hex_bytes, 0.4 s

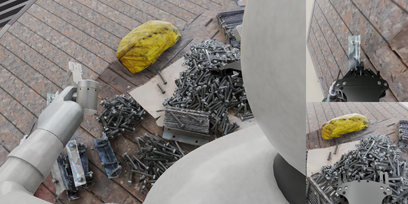R 232 651 583, -38 58 72, 89 1 46, 69. L -332 764 479, -60 74 31, 80 57 20, 3. Camera 811, 0 83 56, 100 0 0

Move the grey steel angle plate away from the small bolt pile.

8008008008008008000008587A38AA9E7903AB6FFF
